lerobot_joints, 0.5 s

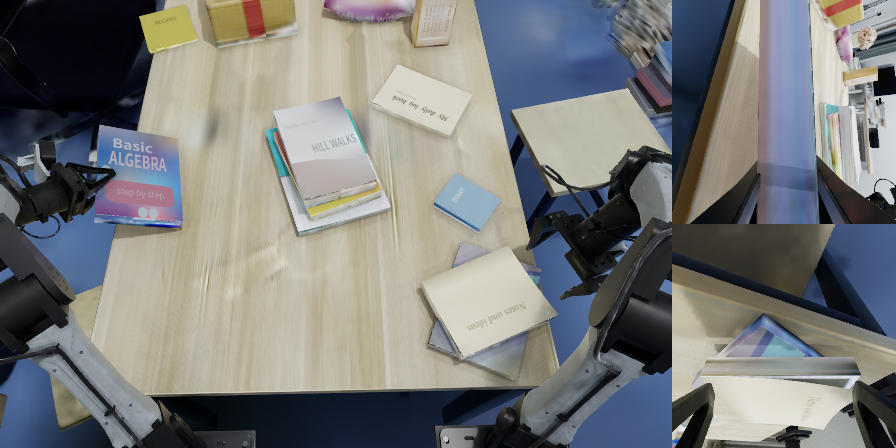R joints -29 112 85 -79 -14 37, 279 -360 71, -13 34 -93, -93 -38 -1, 97. L joints 38 132 101 -40 60 -5, 474 439 86, 66 -58 -47, 15 -51 85, 30. Camera -35 9 842, 47 0 -88, -2 -100 -1
{"right_j1.pos": -28.9, "right_j2.pos": 112.4, "right_j3.pos": 84.9, "right_j4.pos": -79.2, "right_j5.pos": -13.5, "right_j6.pos": 36.8, "right_grip.pos": 99, "left_j1.pos": 38.5, "left_j2.pos": 132.2, "left_j3.pos": 101.1, "left_j4.pos": -40.0, "left_j5.pos": 60.2, "left_j6.pos": -4.5, "left_grip.pos": 31}

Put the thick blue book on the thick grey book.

{"right_j1.pos": -28.9, "right_j2.pos": 112.4, "right_j3.pos": 84.9, "right_j4.pos": -79.2, "right_j5.pos": -13.5, "right_j6.pos": 36.8, "right_grip.pos": 100, "left_j1.pos": 28.0, "left_j2.pos": 114.5, "left_j3.pos": 83.8, "left_j4.pos": -19.7, "left_j5.pos": 55.3, "left_j6.pos": -30.5, "left_grip.pos": 0}
